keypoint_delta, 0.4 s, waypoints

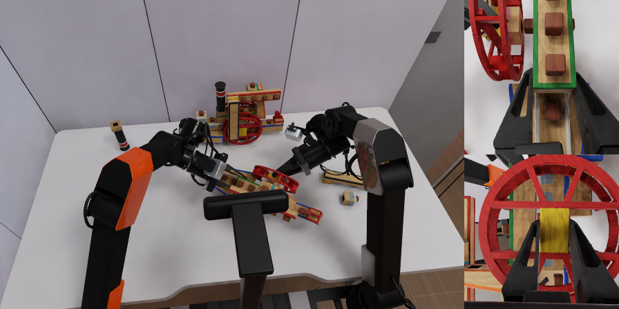R 121 707 490, -86 42 -30, 34 89 30, 24. L 22 713 467, 87 44 -21, -41 43 -80, 31. Camera 830, 0 78 62, 100 0 0

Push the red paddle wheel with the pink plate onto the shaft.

R497501495509522507493480493 L500500500513486525487513475
